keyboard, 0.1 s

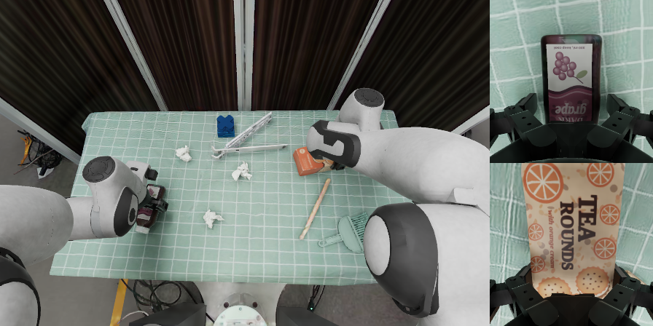R 295 845 397, 0 100 0, 18 0 -98, 85. L -316 857 216, 0 100 0, 98 0 -19, 85. Camera 881, 0 92 40, 100 0 0

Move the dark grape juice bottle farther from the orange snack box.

-
